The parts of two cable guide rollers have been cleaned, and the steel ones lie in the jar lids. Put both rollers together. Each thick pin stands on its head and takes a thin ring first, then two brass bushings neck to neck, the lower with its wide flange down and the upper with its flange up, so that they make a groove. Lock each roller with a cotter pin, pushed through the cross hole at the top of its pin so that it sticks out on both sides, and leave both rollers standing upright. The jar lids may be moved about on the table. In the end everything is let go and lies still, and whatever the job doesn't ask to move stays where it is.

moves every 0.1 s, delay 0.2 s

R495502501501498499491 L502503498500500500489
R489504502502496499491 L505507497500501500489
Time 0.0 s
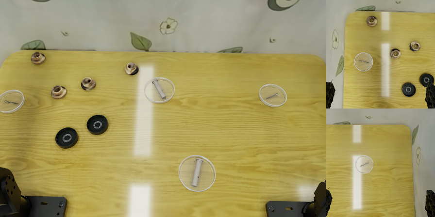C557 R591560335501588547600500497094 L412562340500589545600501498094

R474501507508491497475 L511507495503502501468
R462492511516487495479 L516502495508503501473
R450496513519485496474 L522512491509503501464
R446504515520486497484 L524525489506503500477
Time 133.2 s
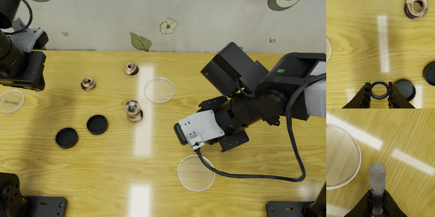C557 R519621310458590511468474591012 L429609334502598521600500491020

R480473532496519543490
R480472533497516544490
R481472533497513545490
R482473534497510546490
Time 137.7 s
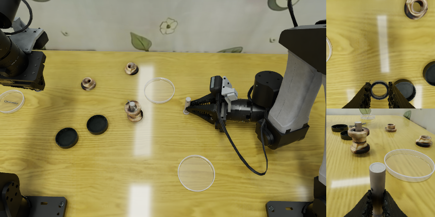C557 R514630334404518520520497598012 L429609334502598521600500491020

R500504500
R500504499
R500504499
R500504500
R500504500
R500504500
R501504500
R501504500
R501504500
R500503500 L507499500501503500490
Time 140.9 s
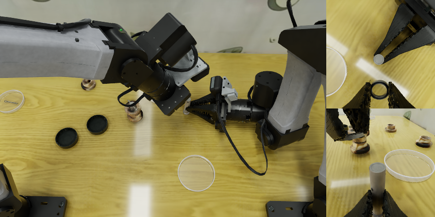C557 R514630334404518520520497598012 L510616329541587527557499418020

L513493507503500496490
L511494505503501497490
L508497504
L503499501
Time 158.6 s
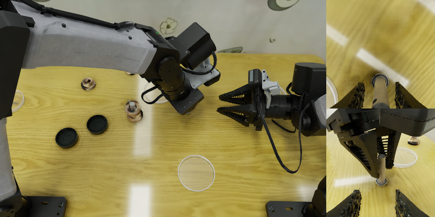C557 R533620330404519520521500598036 L516629335531593521556500417034

L491438506501498498500
L478433508502495497500
L462434519505490493508
L455435533509486488508
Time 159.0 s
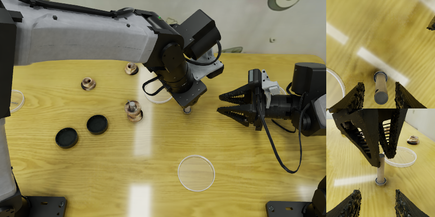C557 R533621331404520521521500598036 L515620335530593521557500418034

L441460533508483490508
L431488525505482494500
L429505519503482497500
L431506520504481496500
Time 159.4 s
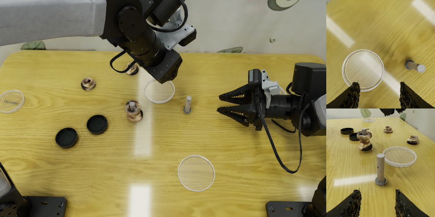C557 R533621331404520521521500598036 L496609345531590531571500429045

L434499523507480495500
L435494525509479494500
L436493525509478495500
L435495525509477496500
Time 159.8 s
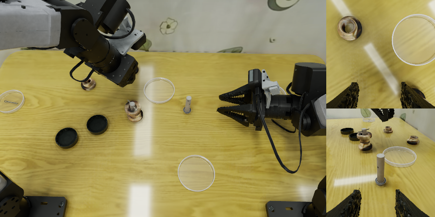C557 R533621331404520521521500598036 L471617349521591535585500447045

L442497524509479496500
L447499523509481497500
L469500519509487497500
L487500515509493497500
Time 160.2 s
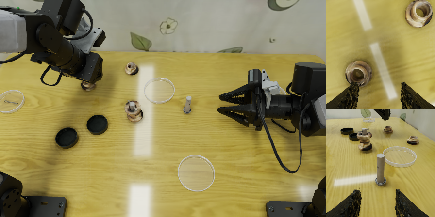C557 R533621331404520521521500598036 L450622355513590541595500469045

L499496512508497498500
L501493510507498498500
L501490509506499498500
L500492507504499499500
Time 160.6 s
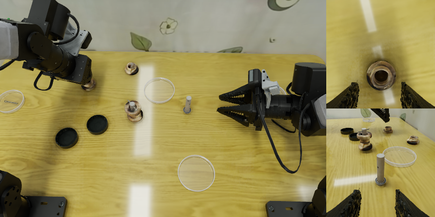C557 R533621331404520521521500598036 L446624357512589545597500474045

L500492505503499499500
L501492505503499499500
L501492505503499499500
L501493504503499499500
L500493504
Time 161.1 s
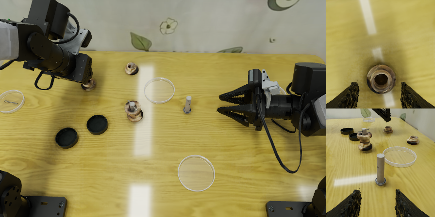C557 R533621331404520521521500598036 L446624357512588546597500474045

L500493503
L500494502
L500494502
L500496502
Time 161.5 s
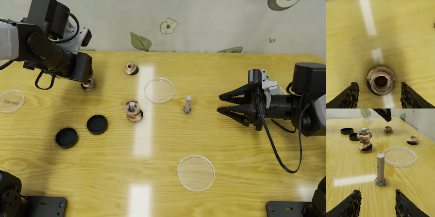C557 R533621331404520521521500598036 L446623358513587547597500475045

L500497501
hold
hold
hold
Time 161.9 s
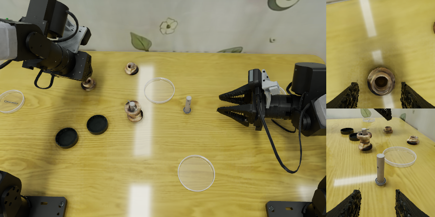C557 R533621331404520521521500598036 L446622358513587548597500475045

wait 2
L501506501
L502512501
L502521500
L501532497
L500538494496500501500
L500537494496500501500
L500526495497500501500
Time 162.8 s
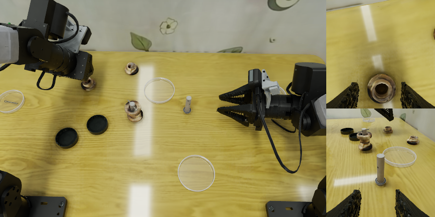C557 R533621331404520521521500598036 L446626359513585551597500476045

L500519495
L500516495497500501500
L500517493496501501500
L500518492495501501500
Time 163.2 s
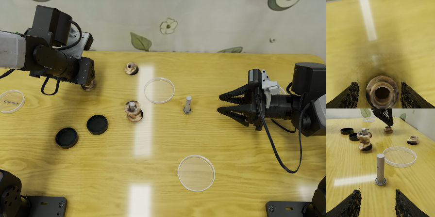C557 R533621331404520521521500598036 L447628360513584552597500476045

L500516491495501501500
L500510494497501501500
L501504497
hold
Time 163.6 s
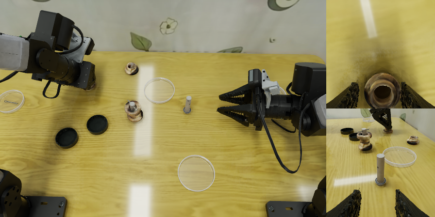C557 R533621331404520521521500598036 L446632358512587549597500476045

hold
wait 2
L500500500500500500460
L500500500500500500460
L499500500500500500473
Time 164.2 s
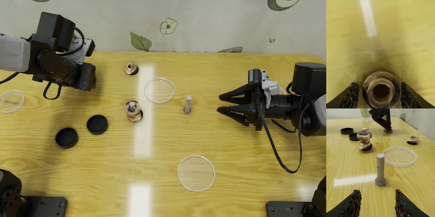C557 R533621331404520521521500598036 L447632358512587549597500475028

L499500500500500500473
L499500500500500500473
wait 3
L500482500
L500465500
L500455500
L501447503
L518453499503505499490
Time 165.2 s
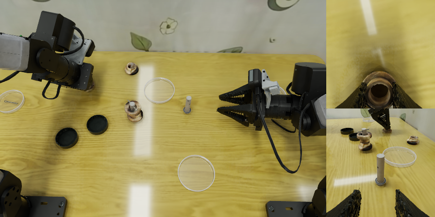C557 R533621331404520521521500598036 L446629357512588546597500475028

L533463491501511499490
L552472483500517500490
L562473481501520499490
L567470482502521498490
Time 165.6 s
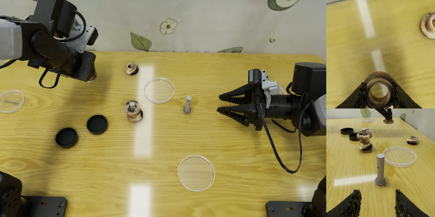C557 R533621331404520521521500598036 L455621355516588545594500466028

L568468483502521498490
L568468484502520498490
L568473483501520499490
L567478480500519500490
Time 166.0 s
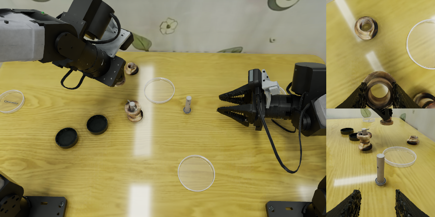C557 R533621331404520521521500598036 L477615348528587542583500444028

L566478480499518500490
L566478480500517499490
L567478480500516499490
L559487482500514499490
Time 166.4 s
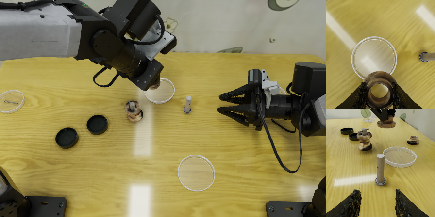C557 R533621331404520521521500598036 L500611342536587535569501428028

L552496484499512500490
L530507490499507500490
L515512496499503500490
L507503500
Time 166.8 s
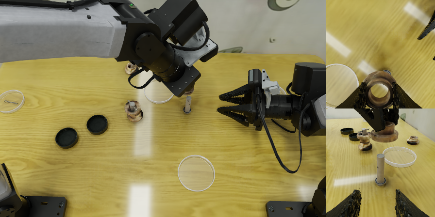C557 R533621331404520521521500598036 L516612336539588529558501419028

L506498502501501497490
L506496502501501497490
L505497501501501497490
L505496501
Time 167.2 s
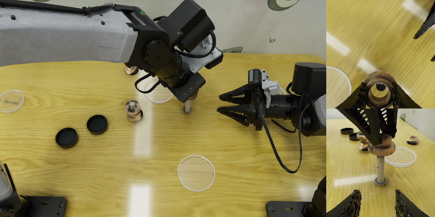C557 R533621331404520521521500598036 L517614335539588528558501418028

L504496501
L504495502
L504496501
L503496500
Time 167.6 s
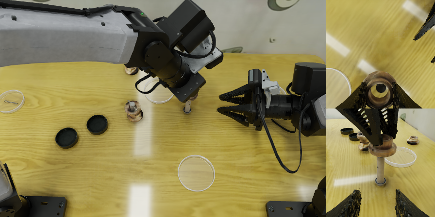C557 R533621331404520521521500598036 L517614336539587529558501418028

L502497500
L502497500
L502497500
L501498500
L501498500
L501498500
L501498500
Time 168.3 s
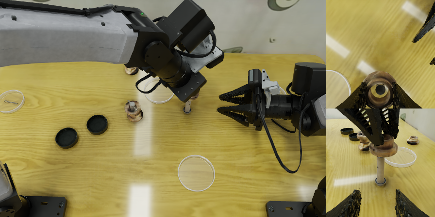C557 R533621331404520521521500598036 L518614336540587529558500418028

L501498500
L501498501
L501498501
L501498501
L500500500
L499503499
L497505498
L495509497
L494509496
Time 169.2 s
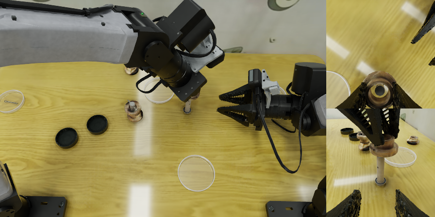C557 R533621331404520521521500598036 L518614336541586529557500418028

L494507496
L496503497
L496503497
L495503497
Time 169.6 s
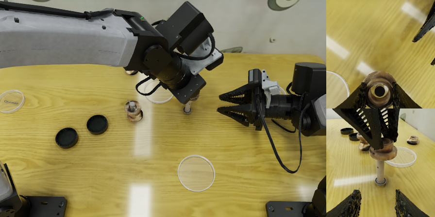C557 R533621331404520521521500598036 L518615336541586529557500418028

L495503497
L496502497
L498499499
L499496500
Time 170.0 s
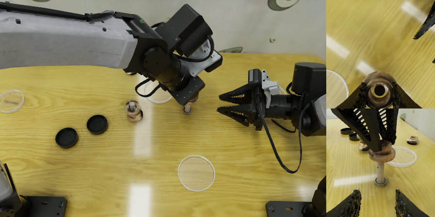C557 R533621331404520521521500598036 L517617335540587528557500418028

L499496500
L499496500
L500498500
hold
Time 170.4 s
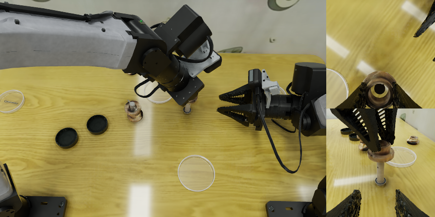C557 R533621331404520521521500598036 L517616335541587529557500418028

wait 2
L500503500
L500505500
L500507500
L500509500
L500511501
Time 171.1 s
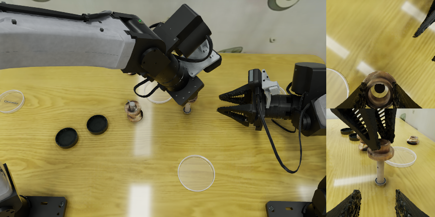C557 R533621331404520521521500598036 L517616335541587529557500418028

L501513501
L501517501
L502520501
L502523501
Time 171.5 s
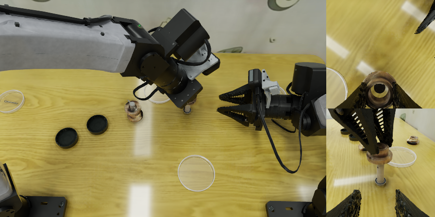C557 R533621331404520521521500598036 L516618335541586529557500418028

L502525501
L502528502
L501531501499500503490
L501530501498500503490
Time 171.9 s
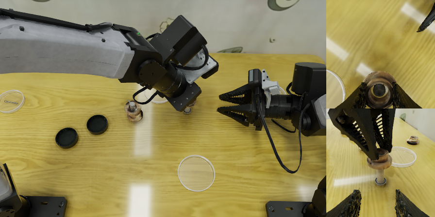C557 R533621331404520521521500598036 L517621335543585530557500418028

L501528501498500503490
L500525501
L500524501
L500522500
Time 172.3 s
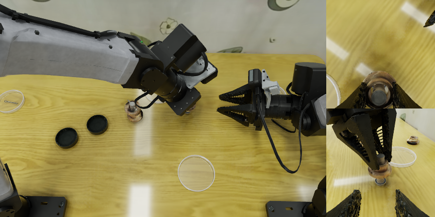C557 R533621331404520521521500598036 L517625335542586529557500418028

L500519500
L499518499499500502514
L499517499499500503514
L498517499498500503513
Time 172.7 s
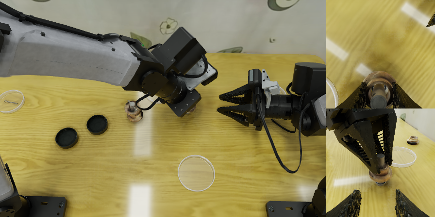C557 R533621331404520521521500598036 L517626335543585530557500418034

L498516499498499503500
L497516499498499503500
L498512499498500503500
L498506500
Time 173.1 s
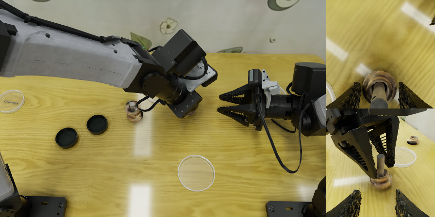C557 R533621331404520521521500598036 L517629335542586529557500418041

L498502500
hold
hold
hold
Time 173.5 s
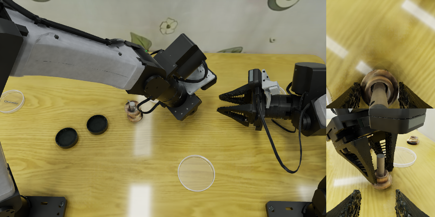C557 R533621331404520521521500598036 L517631335541587528557500418041

hold
L499490499
L499479499
L500461500
L502442502
L501424504502499497500
L496415503502498497500
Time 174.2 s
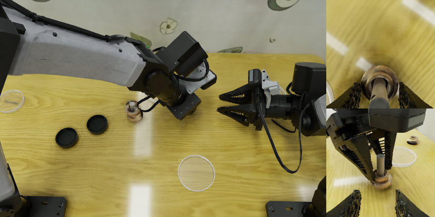C557 R533621331404520521521500598036 L517627335538588527557500418041

L476439515501493499500
L456467528500487501500
L440496539498482502505
L437508544498481502505
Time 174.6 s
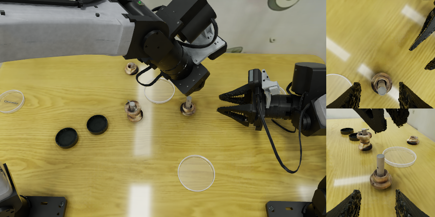C557 R533620331404520521521500598036 L515607340541586532561500421041

L440513541499481501500
L446511542501482499500
L450509545503482497500
L451509549504482497500
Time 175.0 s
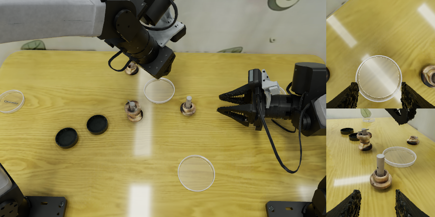C557 R533620331404520521521500598036 L492614356528589536578500438046

L457512545504484497500
L462518540503486498500
L478520525502492499500
L490520514502496499500
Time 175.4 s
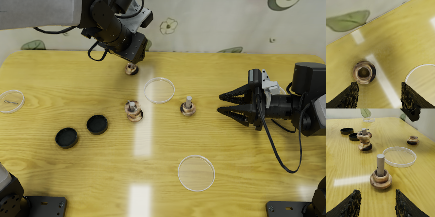C557 R533620331404520521521500598036 L479617369523588542587500451046

L499512506502499499500
L501506504
L502502504
L501502503
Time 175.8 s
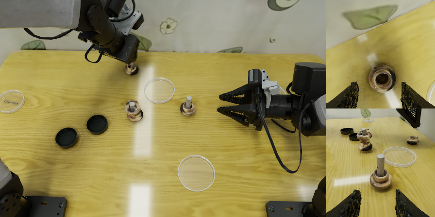C557 R533620331404520521521500598036 L476622372522588543589500454046

L500502502
L500503501
L500502501
hold
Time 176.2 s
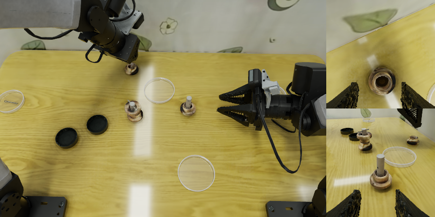C557 R533620331404520521521500598036 L476622372522587544589500454046

hold
hold
hold
hold
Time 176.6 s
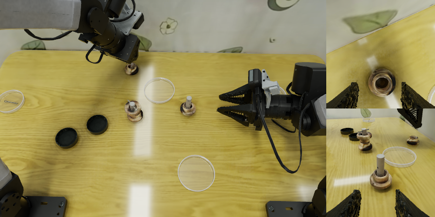C557 R533620331404520521521500598036 L476622373523587544589500454046

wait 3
L501507499
L502514498
L502522498
L502525499
L503520502
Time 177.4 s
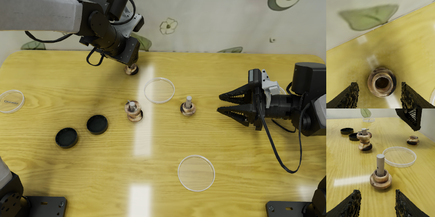C557 R533620331404520521521500598036 L476626371522588543589500454046

L504514504503499498500
L505504506503499498500
L504499505503499498500
L504496505
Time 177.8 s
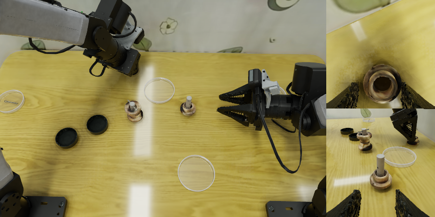C557 R533620331404520521521500598036 L476633371522588542589500454046

L503497503
L502498502
L502498501
L502498501
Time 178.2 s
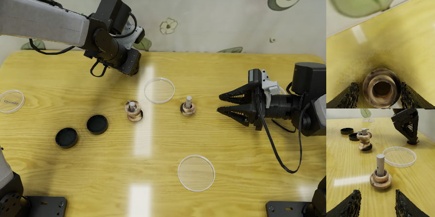C557 R533620331404520521521500598036 L476633372523587544589500454046

hold
hold
R500498502495501502500 L500500500500500500460
R500496505490502503500 L499500501500500500460
R498489514476505505512 L499500501500500500472
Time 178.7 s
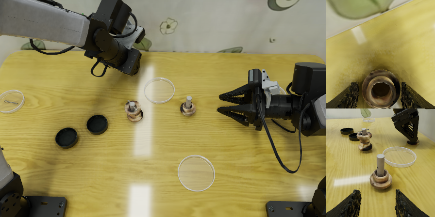C557 R533620331404520521521500598036 L477633372523587544589500454029

R497484521464507508512 L499500501500500500472
R497479526451510510514 L499500501500500500472
R497481525442511511508
R496483524436512512507
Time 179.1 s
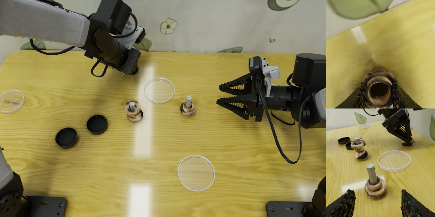C557 R532615338404518522526522594051 L477633372523587544589500454028

R495484524433512513500
R495485524432512513500 L499493500
R494484525432513513500 L500486500
R494484526433513513500 L500473500
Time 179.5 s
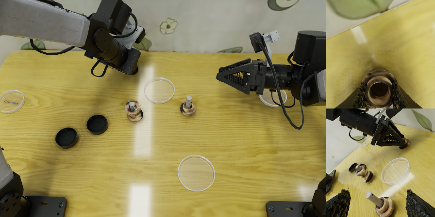C557 R532608347404517522527571565057 L477633372523587544589500454028

R494485527432514513500 L501459500500499500490
R495486527434513513500 L511445500504492490490
R496488527436513512500 L522432501508485479490
R496496521447511509500 L531432499510480470490
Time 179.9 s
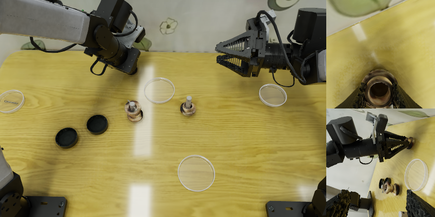C557 R530599355404516522519597513057 L477630371522588542589499455028

R496504516457509507500 L536440497510478464490
R497512509469506504500 L535455494506477461490
R497515506479505501500 L535462493504478459490
R498514505486504500500 L536460494503479456490
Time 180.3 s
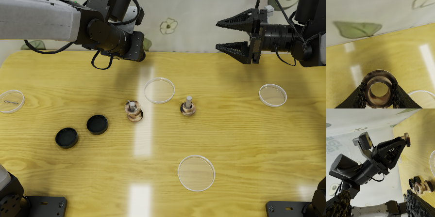C557 R530594359404515523509596474057 L485617369533578554594478473028

R498512505491503499500 L537455495503480454490
R498512505493502499500 L538450496503482452490
R498512505494502499500 L538449496502484451490
R498510504495502499500 L538448496500486451490
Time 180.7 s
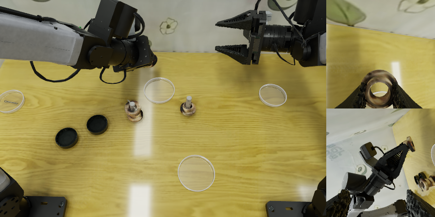C557 R530595360404516523508594467057 L493616365544567560585448495028

R499507503496502499500 L538447495499488450490
R500503502 L538445495498490449490
L538446494497492449490
L537448494495495449490
